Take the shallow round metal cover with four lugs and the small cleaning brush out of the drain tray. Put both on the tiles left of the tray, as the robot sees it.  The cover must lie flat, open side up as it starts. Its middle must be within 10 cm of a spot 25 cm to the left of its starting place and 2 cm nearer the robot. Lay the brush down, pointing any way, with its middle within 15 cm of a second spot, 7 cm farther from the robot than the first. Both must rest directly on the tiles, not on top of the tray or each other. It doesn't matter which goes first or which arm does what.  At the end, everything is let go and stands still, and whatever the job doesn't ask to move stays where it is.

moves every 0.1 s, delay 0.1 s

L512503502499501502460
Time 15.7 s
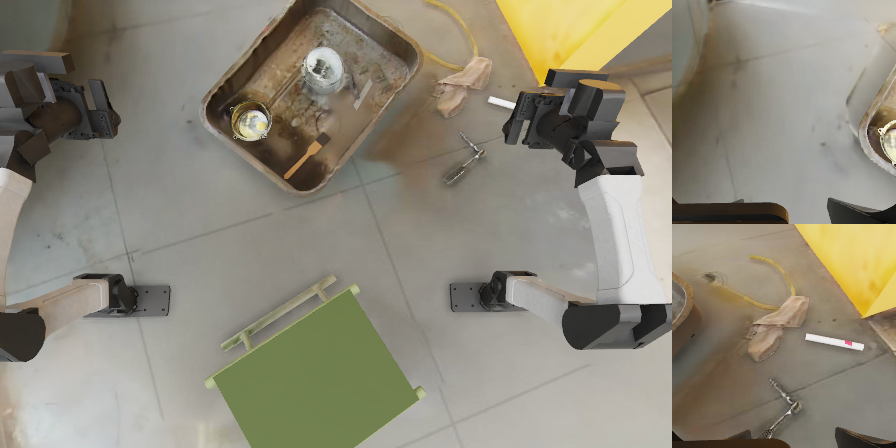C576 R609679352500568573600501499073 L395682346505565576600501493074

L524506505498501503460
L543511509496502506471
L553516512494500508493
L559522515492498510511
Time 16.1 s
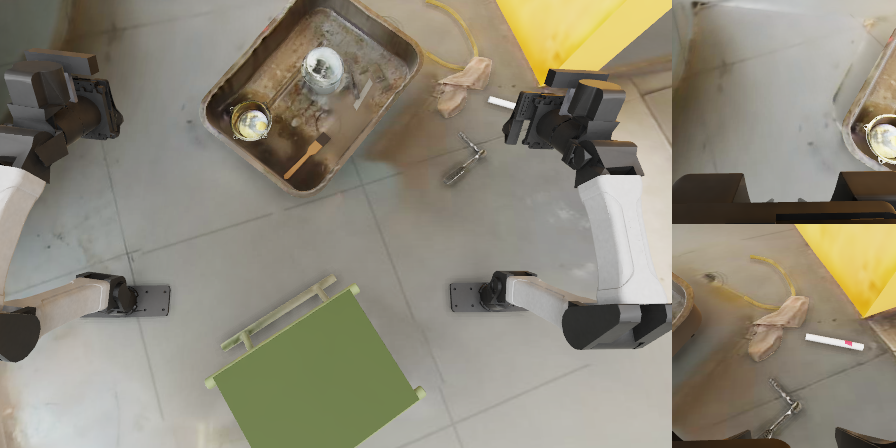C576 R609679352500568573600501499073 L409683348507566575599506485035

L559524514491496511500
L557525513491495512500
L555525511491495513500
L555527509490495514500
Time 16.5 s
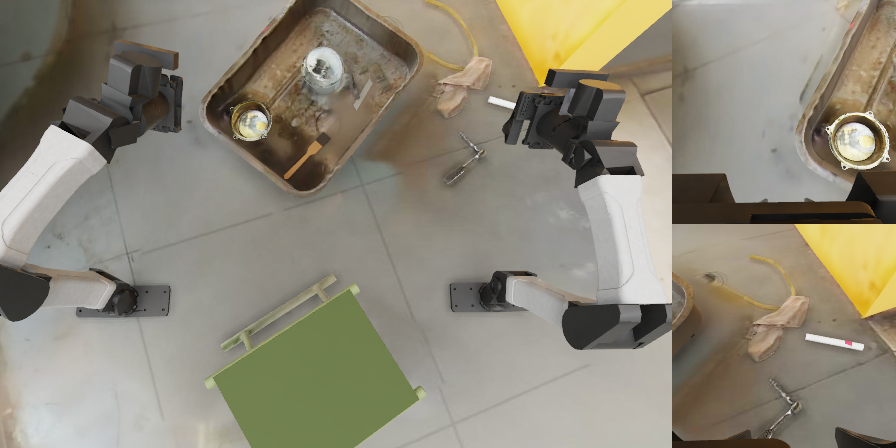C576 R609679352500568573600501499073 L433688354504571571597514480032

L554529508490495515500
L552533506490496515500
L549536504489497516500
L542538501490497514500
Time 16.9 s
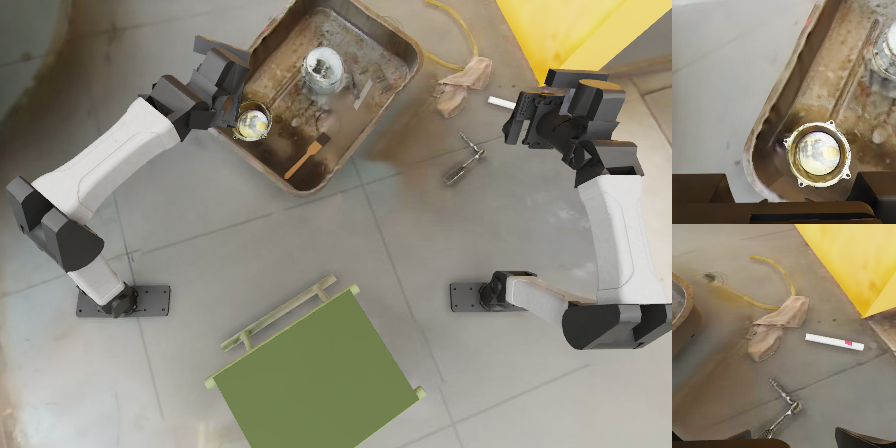C576 R609679352500568573600501499073 L455695359498575566595523478032

L536538501492496512500
L525538497493496510500
L519537497494496508500
L512535497495497507500
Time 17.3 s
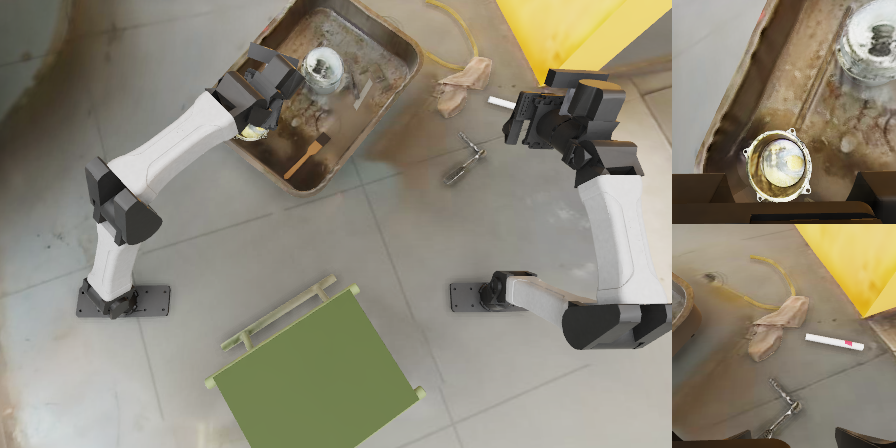C576 R609679352500568573600501499073 L469703361493577564594527477032

L508532497496497506500
L502525496496498506500
L498519496497498505500
L496515496497498505500
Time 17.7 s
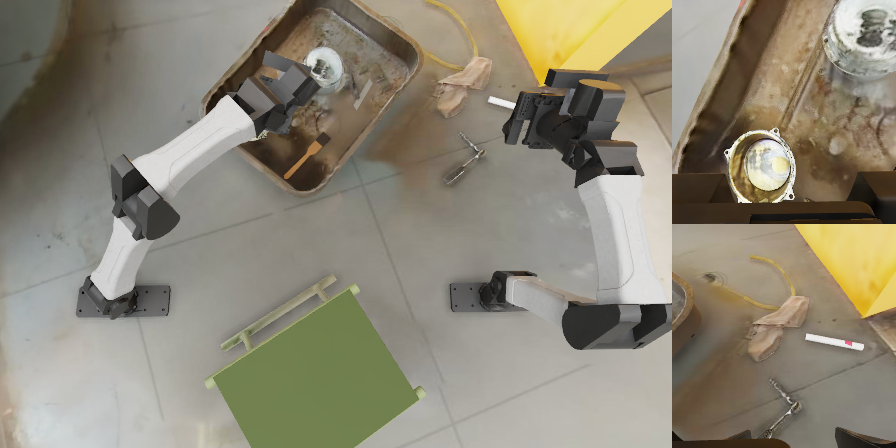C576 R609679352500568573600501499073 L473708361492577563594528478032

L495513496498498505500
L495513496497499505500
L496514496497499505500
L496514496497499504500
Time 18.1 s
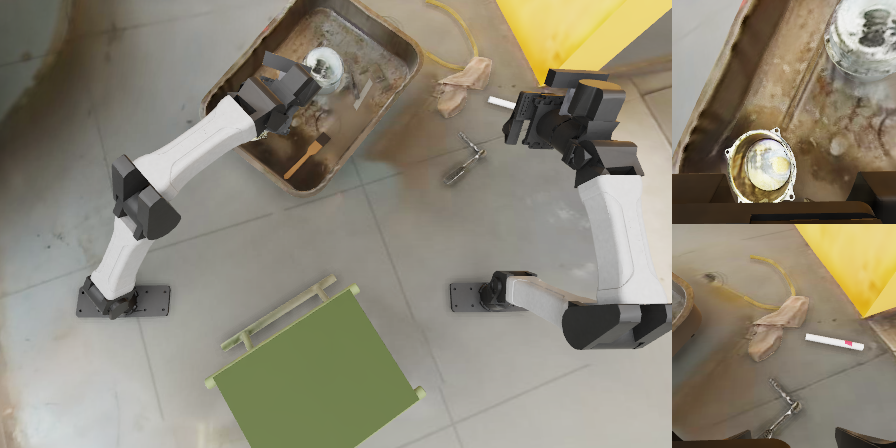C576 R609679352500568573600501499073 L472708361491577563594528479032

L497511497498499503500
L498505498
L498502499
L499502499
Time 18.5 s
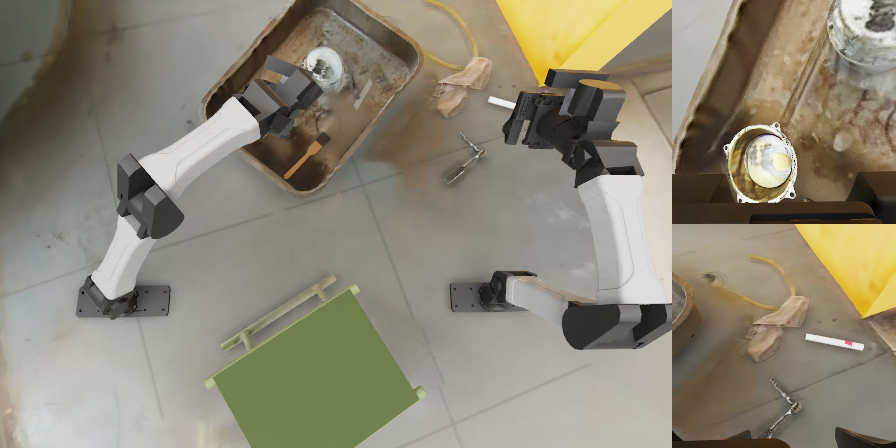C576 R609679352500568573600501499073 L471711360488578561593531479032

L499502499
L499502499
hold
hold
L501498501
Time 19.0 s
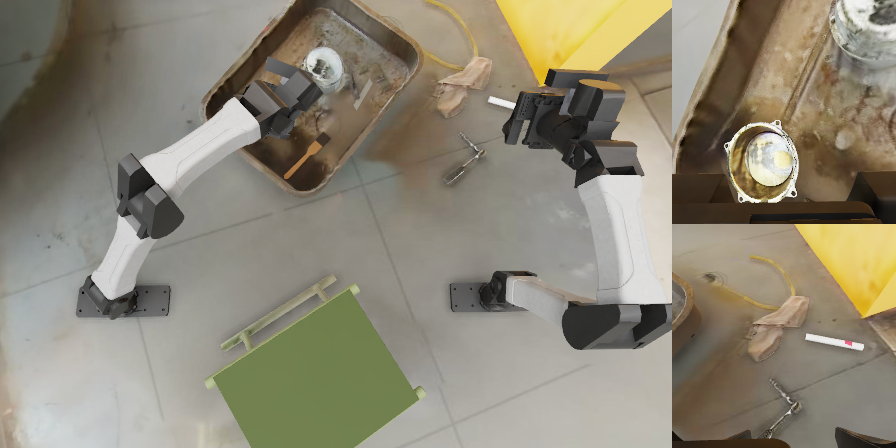C576 R609679352500568573600501499073 L471712360487578561593531479032

L501498501
L501498501
L501498501
L501498501
L501498501
L501498501
L501498501
L501498501
L501498501
L500510510501499498500
L499520519502497497500
L499523519502497497500
L498528519501497498500
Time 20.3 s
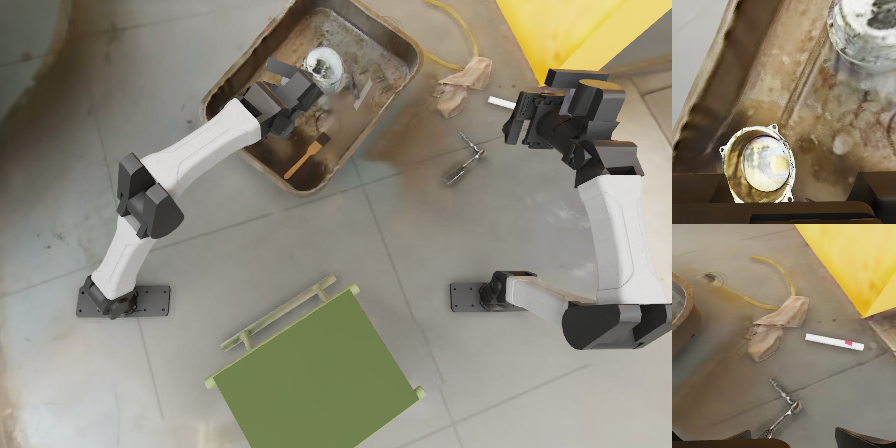C576 R609679352500568573600501499073 L472713362488577562593530480032

L498532517
L499534514
L499533510
L499529509
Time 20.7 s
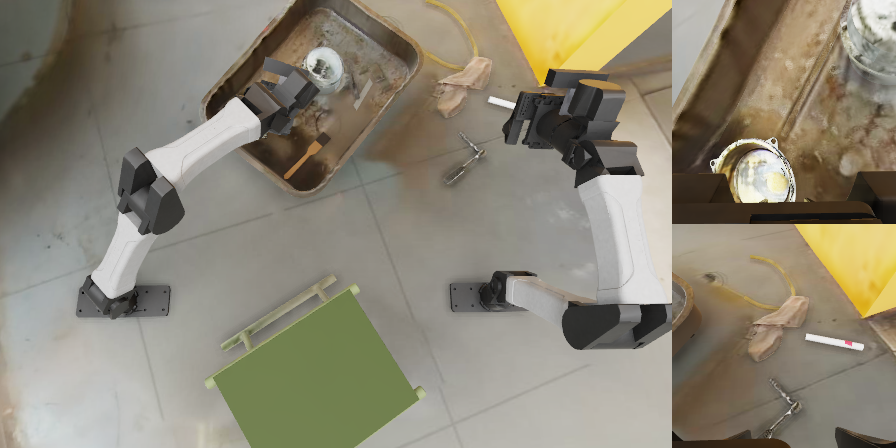C576 R609679352500568573600501499073 L471720366488577563594529484032

L500524508
L500521507
L499519506
L497520505497501502500
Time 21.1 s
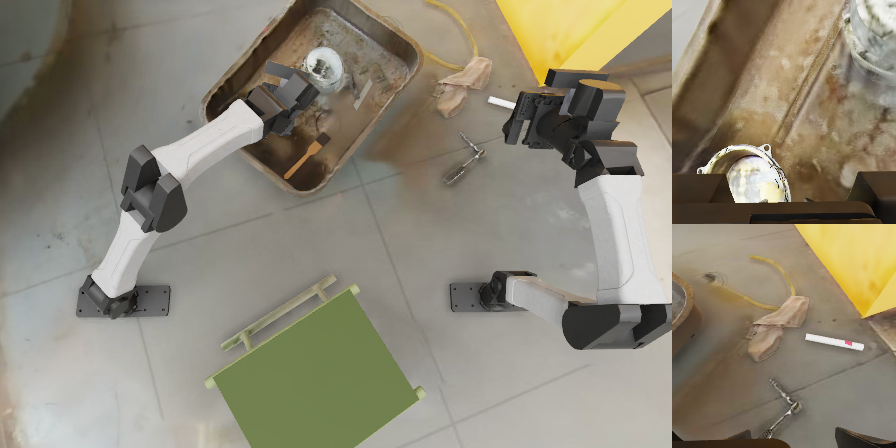C576 R609679352500568573600501499073 L472723368488576564595528484032

L496521504497501502500
L496522504497501502500
L497518503497501501500
L497516502497501501500
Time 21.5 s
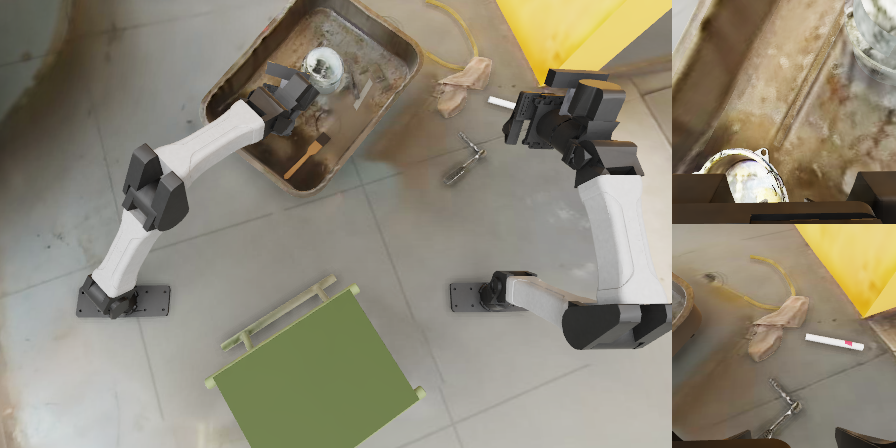C576 R609679352500568573600501499073 L472726370488576564595528484032

L497515501497501501500
L497514500497501502500
L497514499497501502500
L497514499497501502500
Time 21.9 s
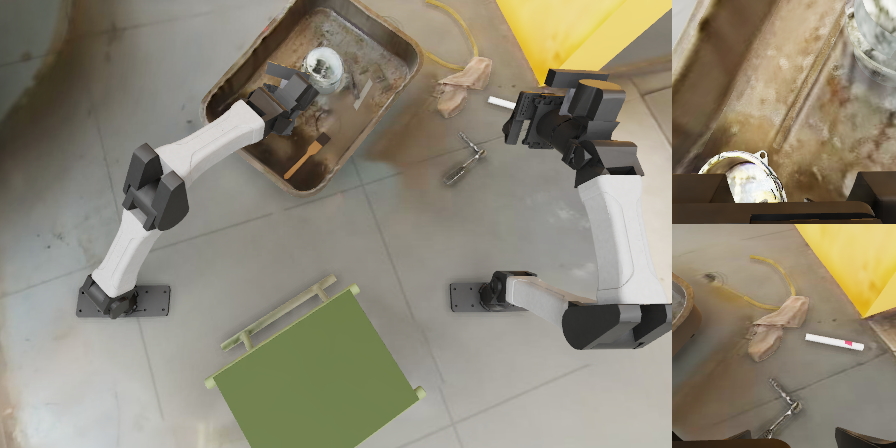C576 R609679352500568573600501499073 L472727370488576564595528484032

L497512500497501501500
L498509499497501501500
L499505500
L498505500
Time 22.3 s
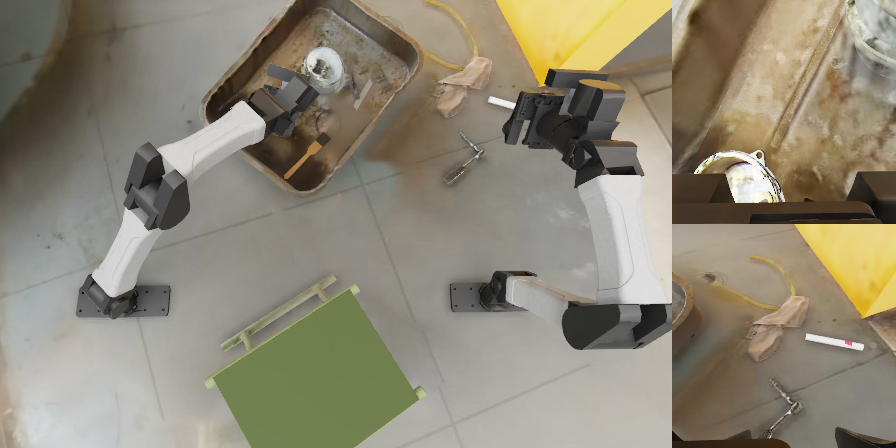C576 R609679352500568573600501499073 L471728370488577563594529482032

L498502499
L498499499
L498499499498500500468
L498499499498500500468
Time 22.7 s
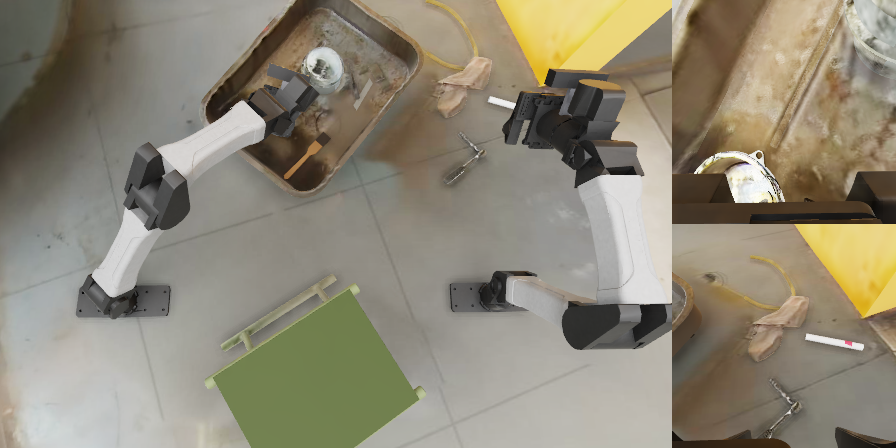C576 R609679352500568573600501499073 L471729370488577563594529482025

L497499499499499500482
L500498498
L500498498
L500498498
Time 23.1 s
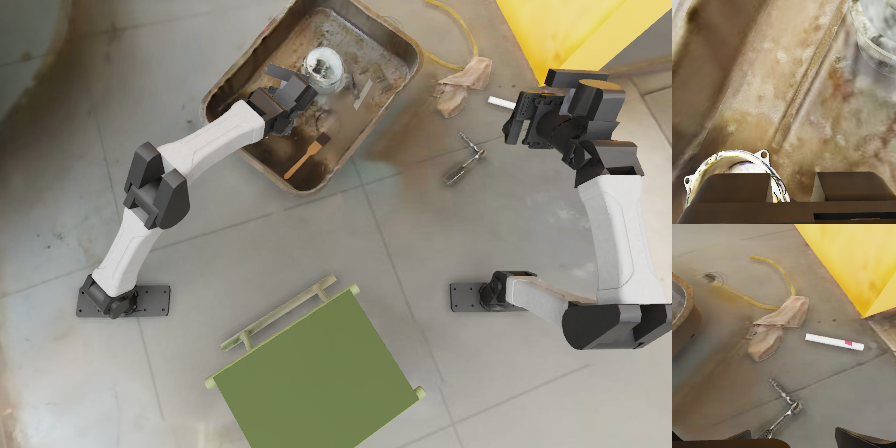C576 R609679352500568573600501499073 L471729370488577563594529482004

L500490498
L500481498
L500475499
L500469502
L500475503
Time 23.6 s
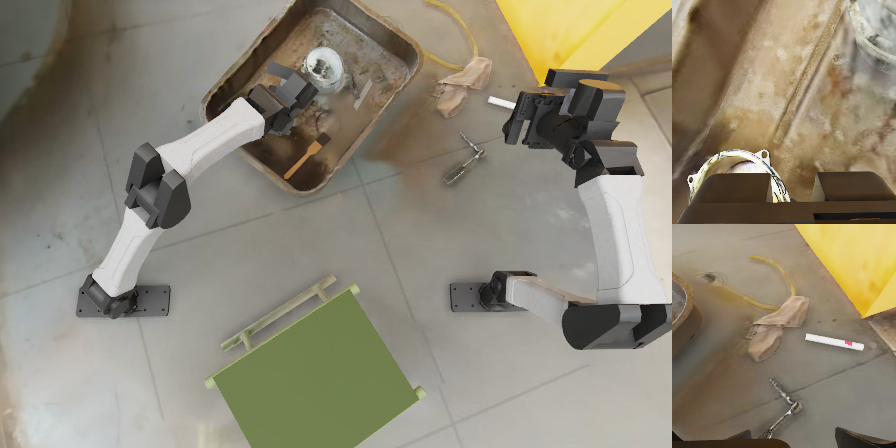C576 R609679352500568573600501499073 L471725369488579561594529481004

L499483502
L498491501
L498493501
L499493502
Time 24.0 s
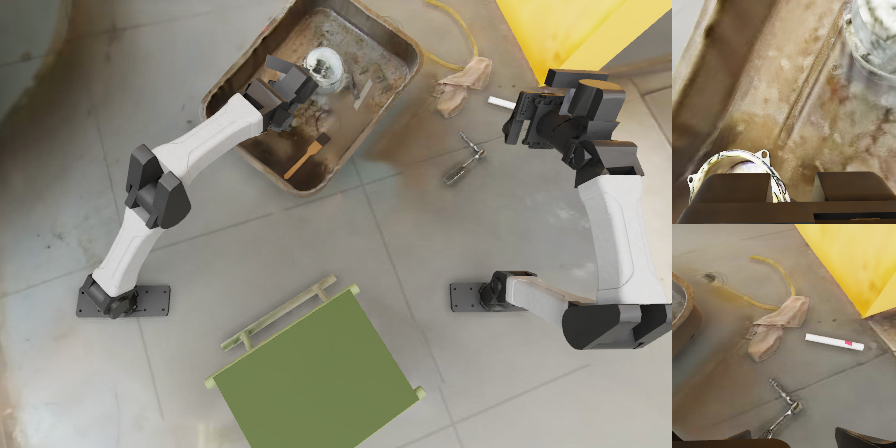C576 R609679352500568573600501499073 L471723369488579560594529481004

L500493503
L501492504
L500492504
L500493504
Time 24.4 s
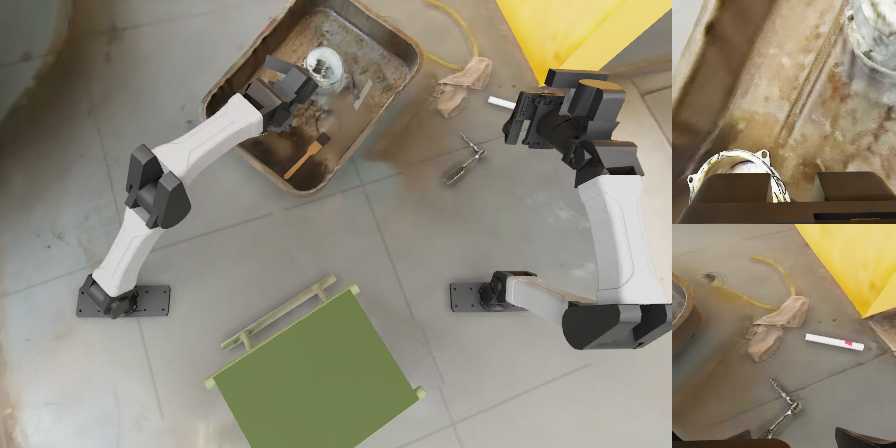C576 R609679352500568573600501499073 L471722369488579560594528481004

L499495503
L500495502
L500495502
L500496502
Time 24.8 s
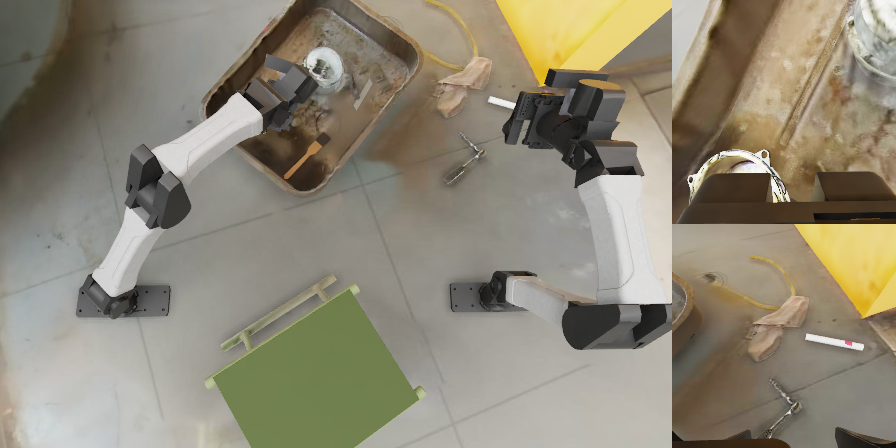C576 R609679352500568573600501499073 L471722369488578561594529482004

L501496502
L501496501
L501497501
L501497501
L501497501
L501497500
L501497500
L501497500
L501498500
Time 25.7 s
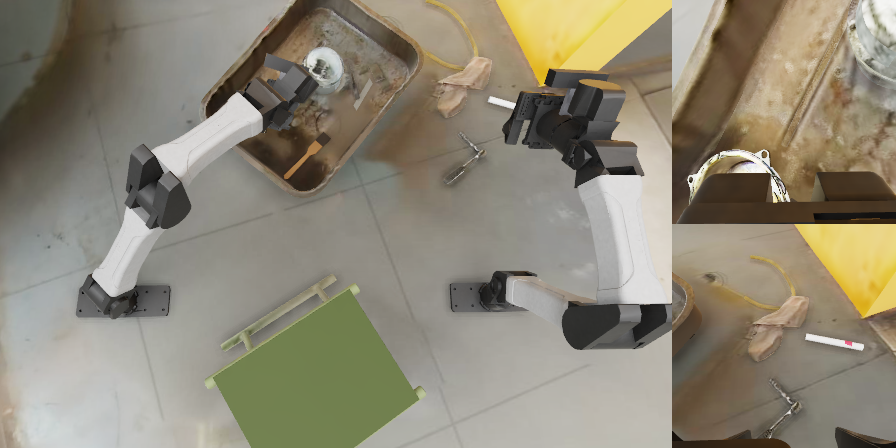C576 R609679352500568573600501499073 L470722370487578562594529482004

L500498500
L500498500
L500498500
L500484500502500498496
L500470500505500497496
L492450498509501494496
L483433497512501492496
L459444492507502496496
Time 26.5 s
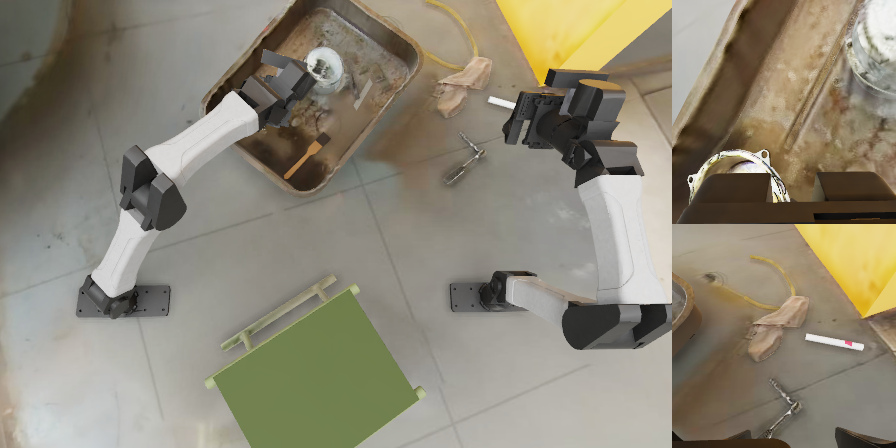C576 R609679352500568573600501499073 L470715369490576565595527483004

L440463492503504500496
L425492491496505505496
L421513488491507508496
L427520486490509508496
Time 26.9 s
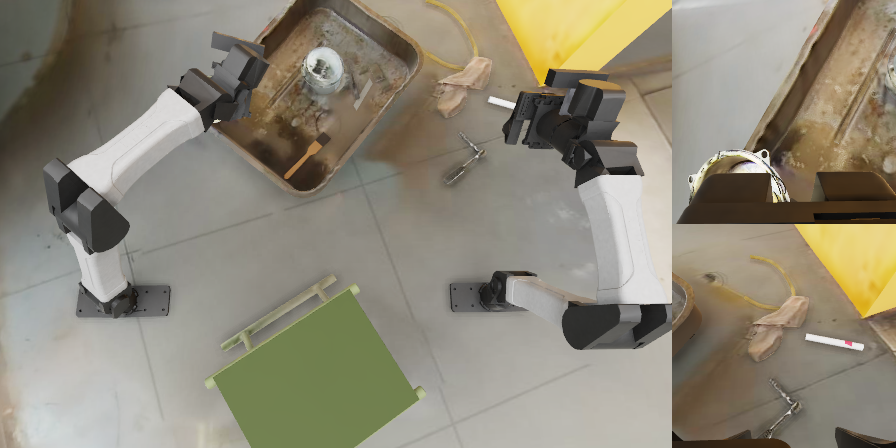C576 R609679352500568573600501499073 L450699366491572569596526486004

L432518484490511506496
L435513484492513505496
L437510487493513504496
L444520489494513504496
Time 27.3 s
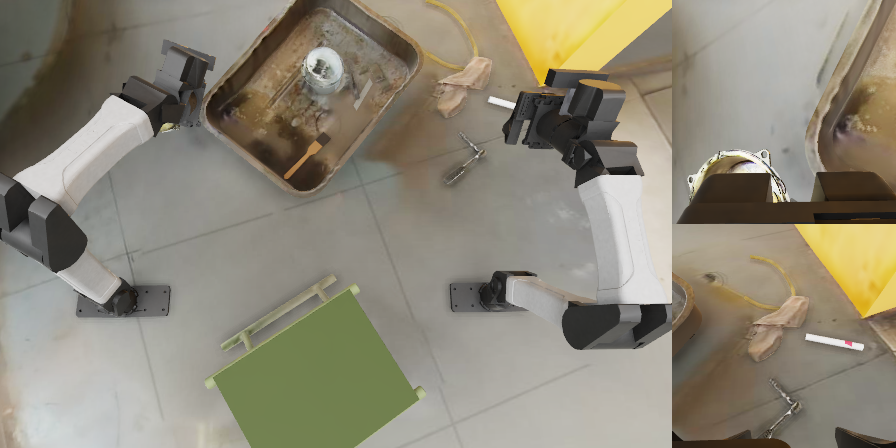C576 R609679352500568573600501499073 L420704359487578561593531479004

L453532491493512504496
L472548493493512504496
L486556496493512504496
L498554500494511503496
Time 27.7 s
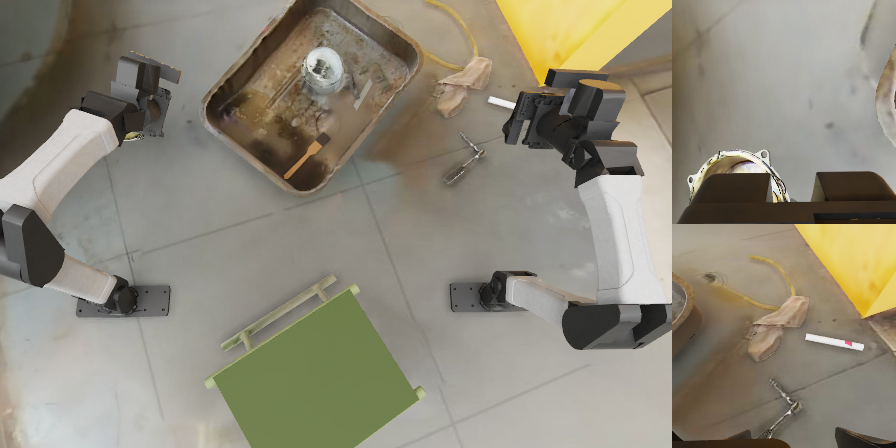C576 R609679352500568573600501499073 L404714355486582556590535472004

L502551504495510502496
L504547506496508501496
L503547503496506501496
L502541500496505500496
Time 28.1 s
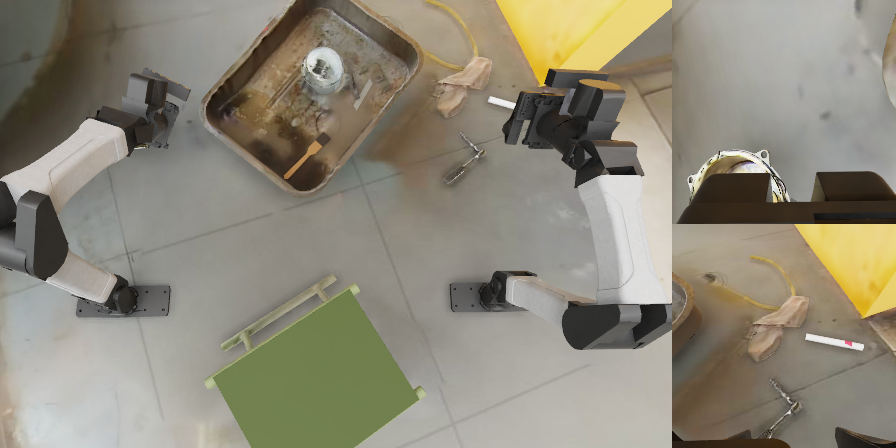C576 R609679352500568573600501499073 L405723356488582556587536466004

L502536500497504500496
L502530500497503499496
L502526499497503499496
L501525497496503500496
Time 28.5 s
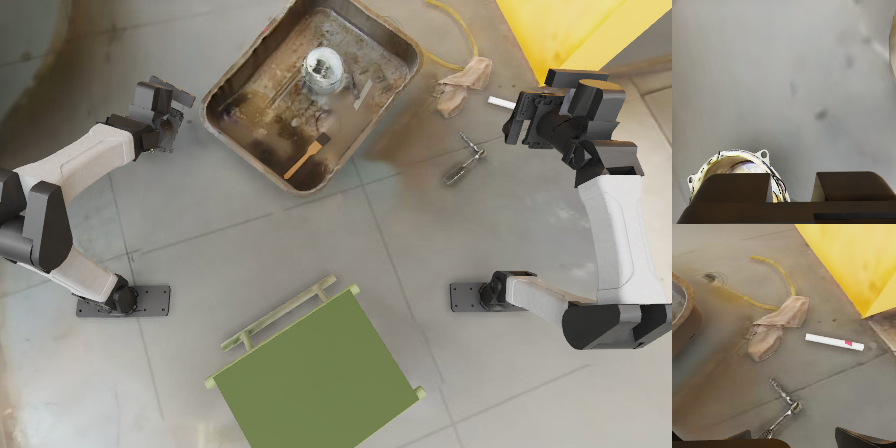C576 R609679352500568573600501499073 L405729356489582556587536465004

L501525495495503500496
L500525494495502500496
L500525493494502500496
L500523493494502500496
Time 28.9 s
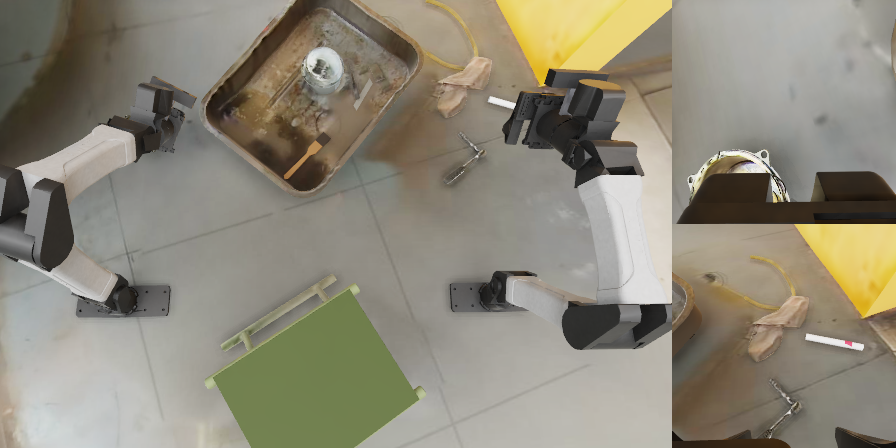C576 R609679352500568573600501499073 L405730357489581558587536466004

L500522493494502500496
L500521493494502500496
L500521492494502500496
L500521492494502500496
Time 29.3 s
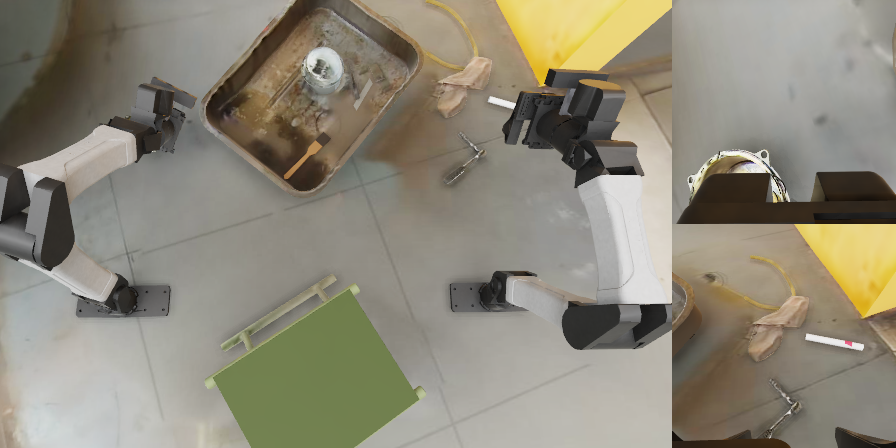C576 R609679352500568573600501499073 L405731358489581557587536466004

L500518492494502500496
L500512494496502500496
L500503498
L500502499
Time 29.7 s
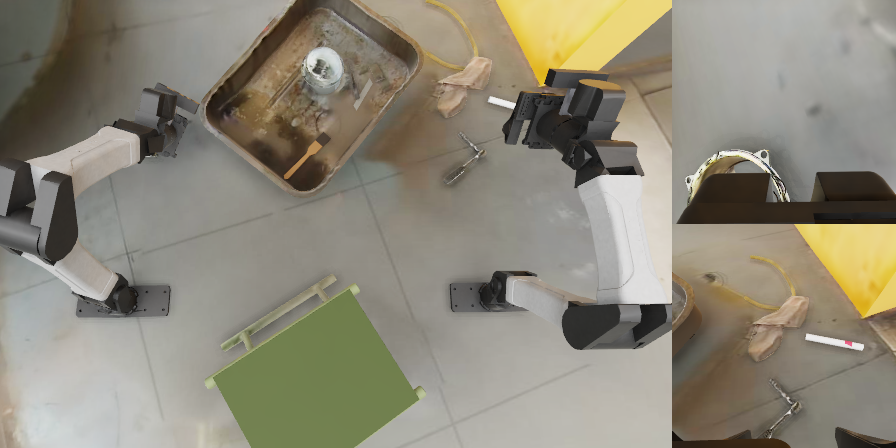C576 R609679352500568573600501499073 L405735356490583554586535463004

L500502498
L500502498
L500502498
L500501497
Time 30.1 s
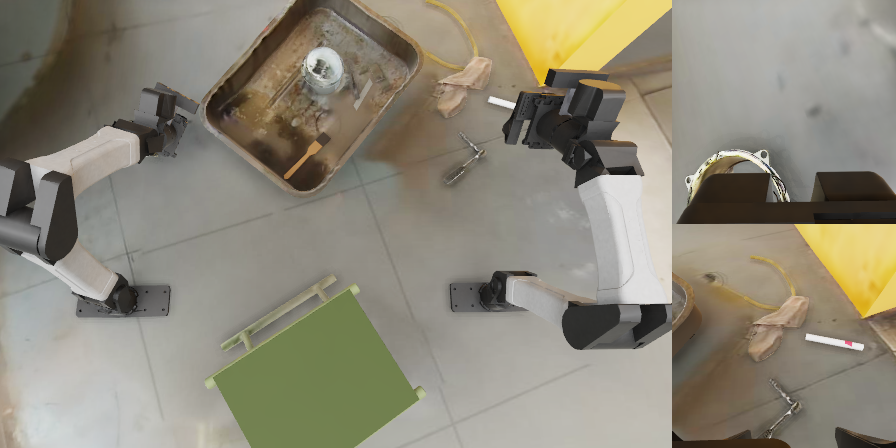C576 R609679352500568573600501499073 L405735356490583554586535462004

L500501497
L500501498
L500501498
L500501498
L500501498
L500501498
L500501498
L500501498
L500501498
L500501498
L500501498
L500501498
L500500498499500500514
L501499499500500500512
L500499499500500500516
L500497502
L500497502
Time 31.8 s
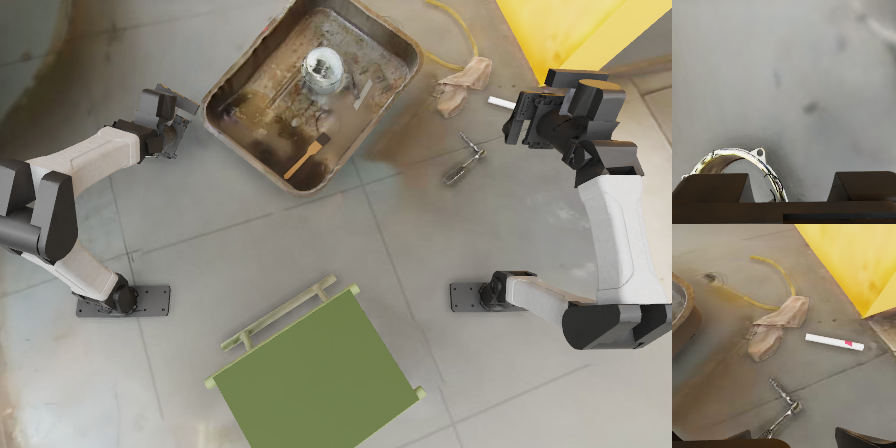C576 R609679352500568573600501499073 L405736355491584553586534461018

L500497502
L500497502
L501484498500501499514
L502471493500503498514
L505451486499505495523
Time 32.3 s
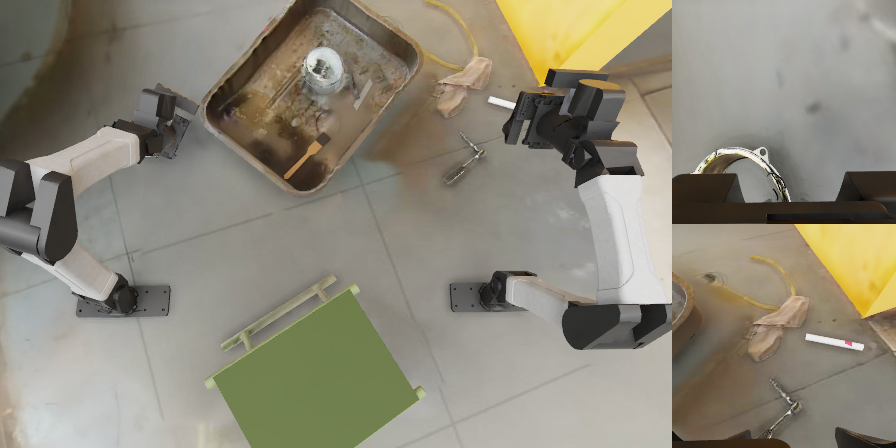C576 R609679352500568573600501499073 L405735354490584553586534461030

L509433483499507493514
L522421487501509492509
L535418490502510492500
L555441493500511492500
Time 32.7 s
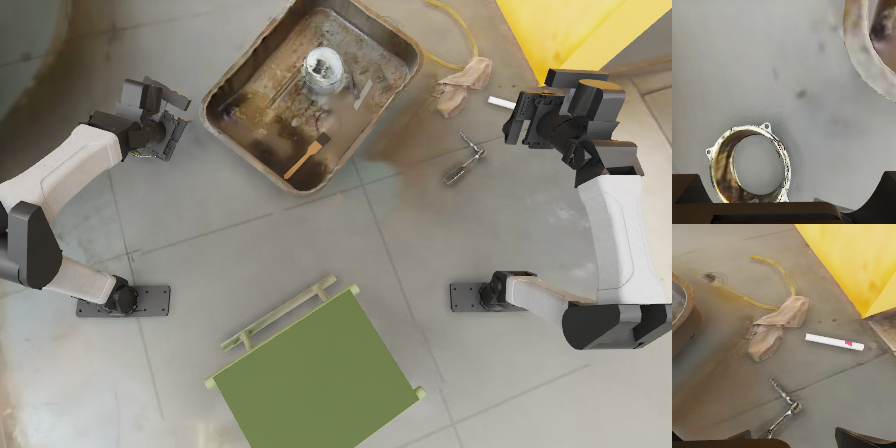C576 R609679352500568573600501499073 L409716349499586551585528455048

L570466493497511492500
L578486495495510492500
L578498500494508493500
L578500504495506493500
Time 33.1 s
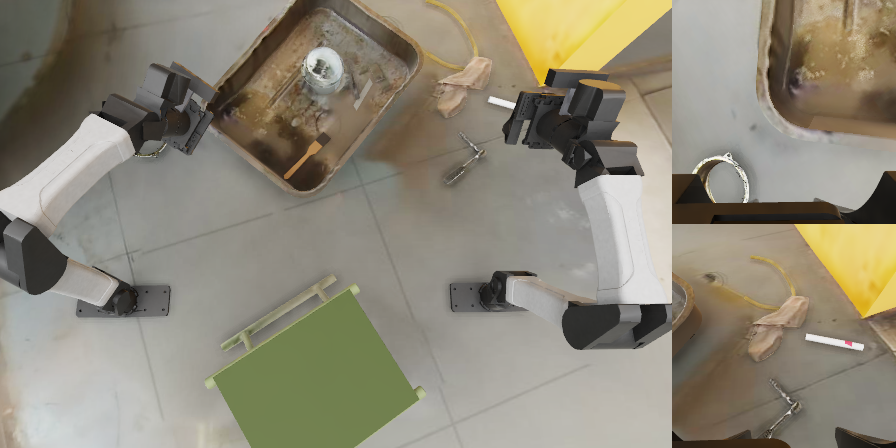C576 R609679352500568573600501499073 L430708347512587548580521443048

L579496507497506491500
L581492510499506490500
L582490510499506490500
L582492510499506490500
